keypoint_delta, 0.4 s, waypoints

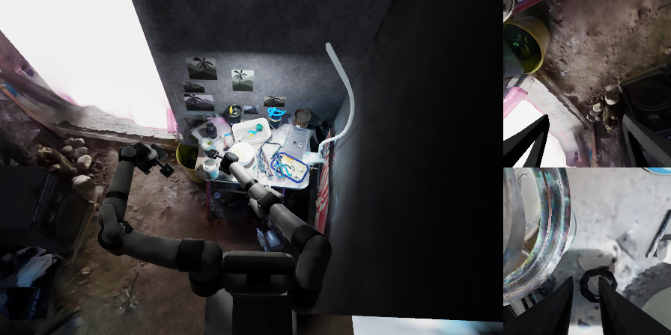R -101 1279 644, -23 97 11, 41 -1 91, 25. L -393 1063 553, -17 98 12, -59 -1 -81, 70. Camera 1292, 2 89 46, 100 -2 0

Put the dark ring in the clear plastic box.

R499500501499500496503500504 L500500500503500504497500496
